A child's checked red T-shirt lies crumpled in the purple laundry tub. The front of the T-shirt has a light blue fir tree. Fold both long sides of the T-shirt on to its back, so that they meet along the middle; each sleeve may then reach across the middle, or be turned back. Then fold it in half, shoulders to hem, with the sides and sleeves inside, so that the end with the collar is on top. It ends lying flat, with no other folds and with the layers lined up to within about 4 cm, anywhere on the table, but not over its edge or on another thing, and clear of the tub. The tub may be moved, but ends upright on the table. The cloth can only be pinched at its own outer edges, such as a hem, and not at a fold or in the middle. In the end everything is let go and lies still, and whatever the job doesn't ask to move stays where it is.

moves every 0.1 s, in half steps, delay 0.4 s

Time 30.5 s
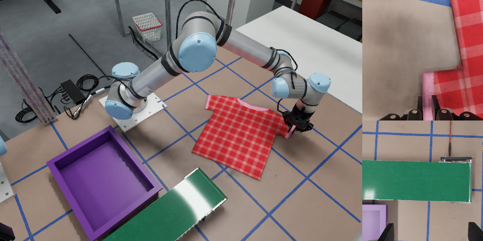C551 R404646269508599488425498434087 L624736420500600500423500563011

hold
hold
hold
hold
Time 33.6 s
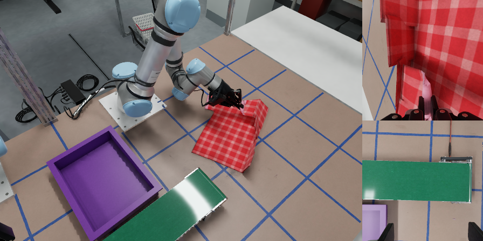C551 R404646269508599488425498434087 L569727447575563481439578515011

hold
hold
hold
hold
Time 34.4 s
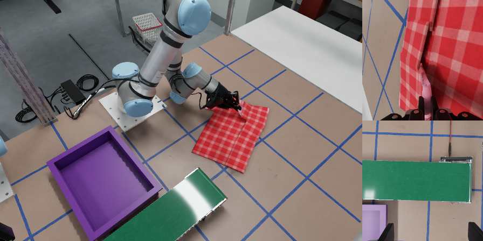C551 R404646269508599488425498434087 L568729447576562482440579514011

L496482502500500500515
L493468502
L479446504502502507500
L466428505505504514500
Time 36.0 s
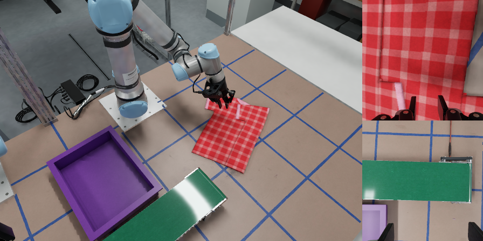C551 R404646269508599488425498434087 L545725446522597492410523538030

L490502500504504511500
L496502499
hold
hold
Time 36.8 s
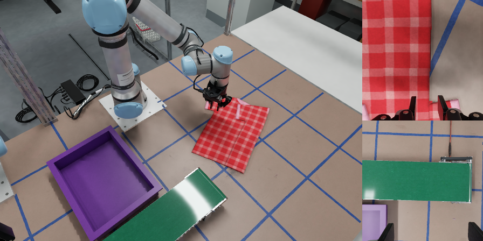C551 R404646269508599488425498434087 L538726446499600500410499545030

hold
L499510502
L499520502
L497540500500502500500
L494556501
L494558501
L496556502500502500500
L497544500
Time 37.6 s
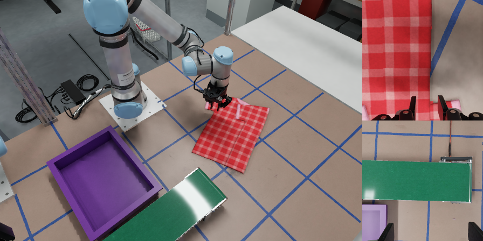C551 R404646269508599488425498434087 L538727446499600501411499545030

L497534500
L497522500500502500485
L497514500500500500485
L497508500500500500470
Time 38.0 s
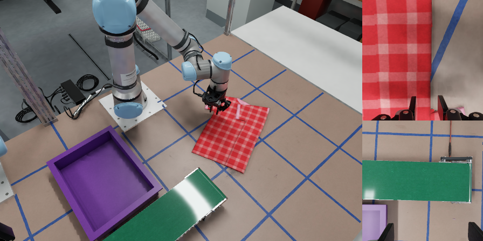C551 R404646269508599488425498434087 L537734446499600501411499546030

L497506500500500500470
L497504500500500500480
L497502500500500500485
L499502502500500500488
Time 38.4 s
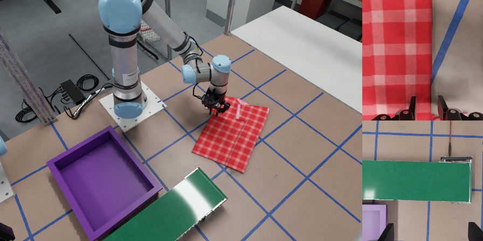C551 R404646269508599488425498434087 L537736446499600501411499546025

L500500500500500500488
L500500500500500500488
hold
L504484498
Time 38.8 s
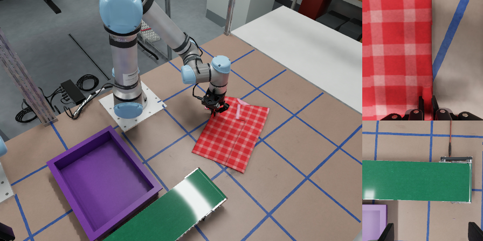C551 R404646269508599488425498434087 L537737446500600501411499546012

L507468498
L516436492
L525408487498500499490
L541394479500500503490
L553388470504500508490
L565400464512500524490
L573414460521500541490
L578442457529500557490
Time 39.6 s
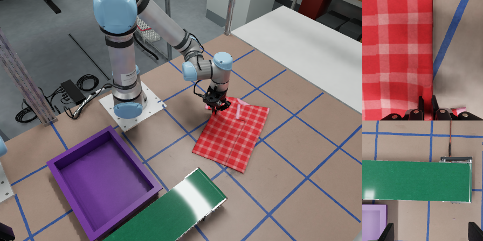C551 R404646269508599488425498434087 L539731446499600501411499546012

L582466455537500571490
L585498452542502577490
L585522452544502581490
L581550453545502582490
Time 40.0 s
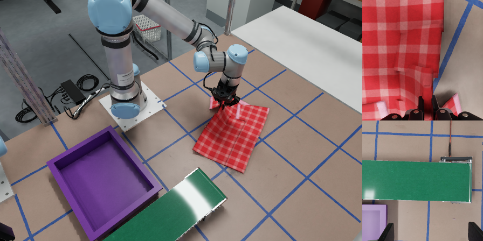C551 R404646269508599488425498434087 L547718441487599506412486546012

L577570455545502582490
L564572463538502572490
L550570470532502560490
L533550480523502543490
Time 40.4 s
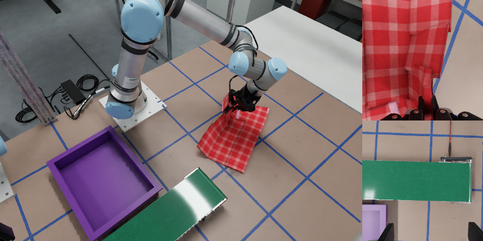C551 R404646269508599488425498434087 L557718436456587522423451540012

L520532487515500527490
L510518493507500513490
L505508496505500506490
L502504497
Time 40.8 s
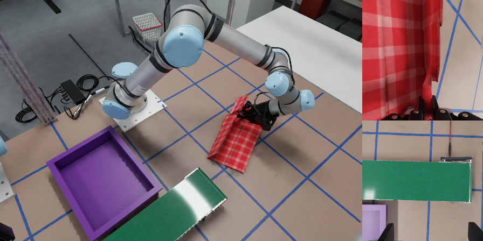C551 R404646269508599488425498434087 L565727432434567534441426531012

hold
hold
hold
L500498500498500499514
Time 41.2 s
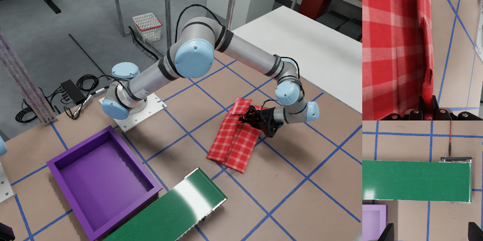C551 R404646269508599488425498434087 L566729431430562536445421528012

hold
L500498500498500499518
L499498502498500499518
L504478498500500500515
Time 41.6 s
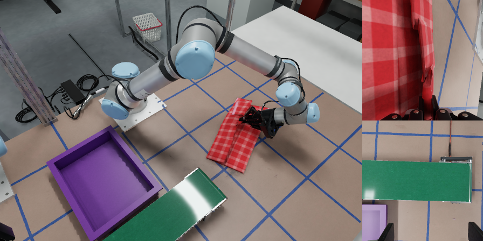C551 R404646269508599488425498434087 L566729431430561537446421528012

L508460496
L520440500494508498500
L531424506489516494500
L543440526473536487500
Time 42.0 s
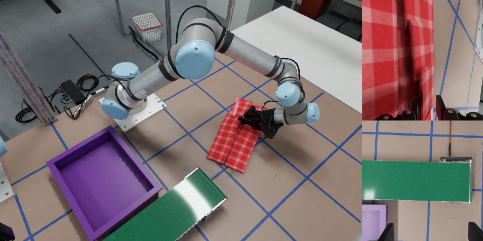C551 R404646269508599488425498434087 L566729431430562537446421529028

L552460544459556481500
L559484561448570476500
L563500573442582474500
L565508577439586471500
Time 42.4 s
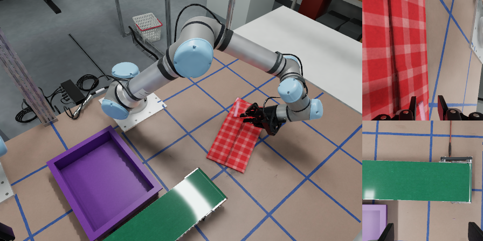C551 R404646269508599488425498434087 L569722431432564537446423533030

L565512580439590471500
L565514580437590470500
L565514580437590470500
L565514577437590467500
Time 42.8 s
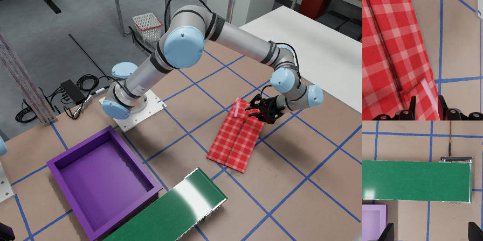C551 R404646269508599488425498434087 L576720438451579538453440565030

L565512577437590467500
L560512573440586469500
L558510569445580470500
L546508555455566476500
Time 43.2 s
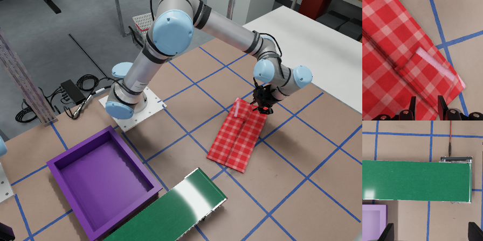C551 R404646269508599488425498434087 L583722447472591530473462589030

L536506542466550482500
L524504528478532489500
L515502517488520493500
L508502509492510497500
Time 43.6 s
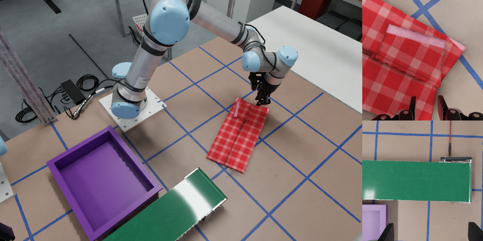C551 R404646269508599488425498434087 L591724456494599509508491599030

L504502505497504498500
hold
hold
hold
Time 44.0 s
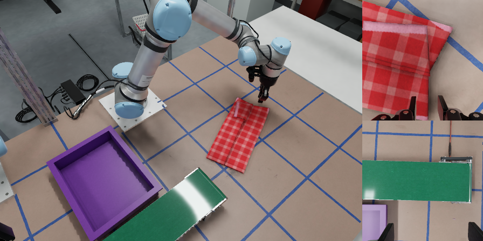C551 R404646269508599488425498434087 L594724459499600501521500598030

hold
hold
hold
L501510498
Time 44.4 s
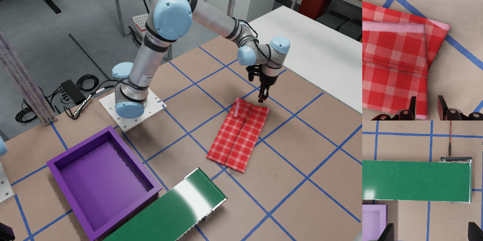C551 R404646269508599488425498434087 L594724460500600500522500598030

L501520498
L501540498
L500560497499498502500
L500564497
L498562496
L498550496
L500540497
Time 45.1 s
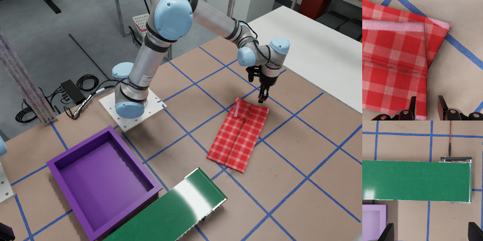C551 R404646269508599488425498434087 L594727460500600500522500598030

L500528497502500501484
L500518497502500501484
L500512497502500501470
L498508499500500500470
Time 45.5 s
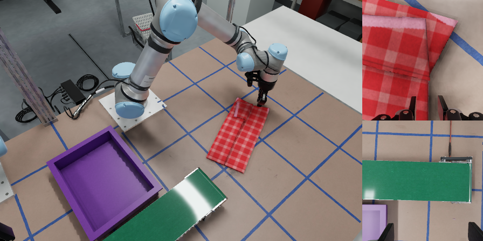C551 R404646269508599488425498434087 L594734460500600500521500598030

L498506499500500500480
L498506499500500500485
L498504499500500500489
L498502499500500500489
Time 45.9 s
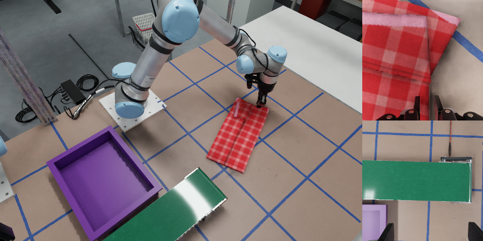C551 R404646269508599488425498434087 L594735460500600500521500598014

L498502499500500500489
hold
hold
hold
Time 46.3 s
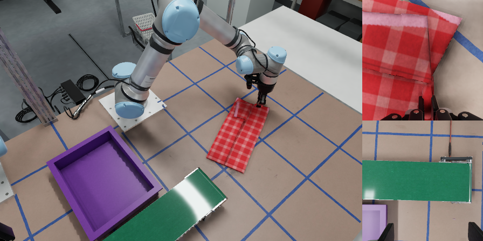C551 R404646269508599488425498434087 L594736460500600500521500598011

L501484498
L500468497
L498428493
L496388489
L488358476500504500490
L482340464500506500490
L474334442501512498490
L464334425503516500490
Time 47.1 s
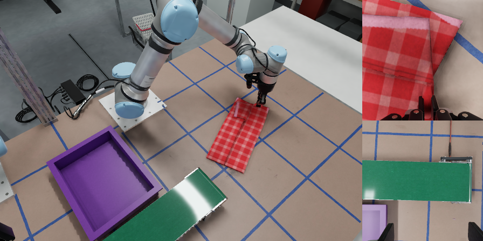C551 R404646269508599488425498434087 L593732459499600500521500598011

L454346405508520496490
L447358392514524495490
L439378375520526493490
L432394365526528489490
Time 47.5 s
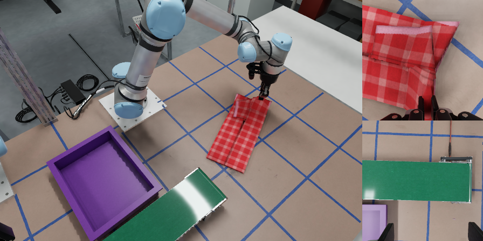C551 R404646269508599488425498434087 L591716455499600500523500597011

L428418354533528487490
L424438346536528482490
L420466341539528482490
L421486339540528478490
